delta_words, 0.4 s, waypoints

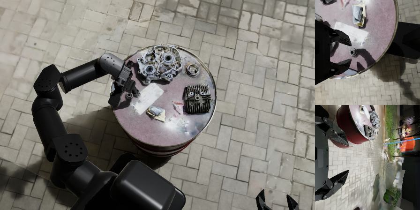R 482 1111 -54, 18 58 80, 98 0 -22, 95. L -151 1288 418, 1 100 1, -92 1 40, 55. Camera 1320, 0 96 27, 100 0 0

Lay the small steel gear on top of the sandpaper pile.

L left 1 down 19 near 3 tipleft 1 close 40
